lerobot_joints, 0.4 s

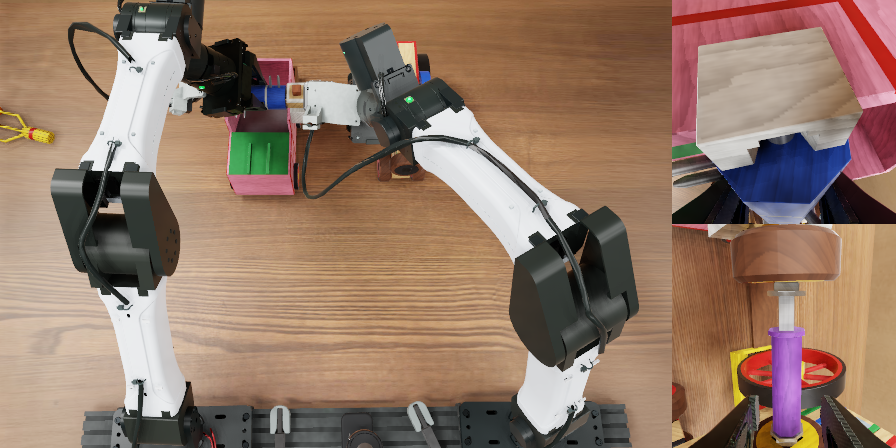R joints 30 113 92 -32 7 -64, 463 -16 166, 58 19 -79, 81 -4 58, 33. L joints -4 131 120 -67 30 -92, 485 137 143, 15 -51 -85, 98 -3 20, 34. Camera 20 23 905, 32 0 -95, -2 -100 -1
{"right_j1.pos": 29.9, "right_j2.pos": 112.6, "right_j3.pos": 92.2, "right_j4.pos": -32.3, "right_j5.pos": 6.5, "right_j6.pos": -64.3, "right_grip.pos": 36, "left_j1.pos": -4.3, "left_j2.pos": 130.8, "left_j3.pos": 120.4, "left_j4.pos": -67.5, "left_j5.pos": 29.8, "left_j6.pos": -92.1, "left_grip.pos": 37}

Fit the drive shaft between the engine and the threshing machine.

{"right_j1.pos": 30.5, "right_j2.pos": 109.1, "right_j3.pos": 91.0, "right_j4.pos": -33.9, "right_j5.pos": 6.3, "right_j6.pos": -64.2, "right_grip.pos": 37, "left_j1.pos": -4.3, "left_j2.pos": 130.8, "left_j3.pos": 120.4, "left_j4.pos": -67.5, "left_j5.pos": 29.8, "left_j6.pos": -92.1, "left_grip.pos": 0}
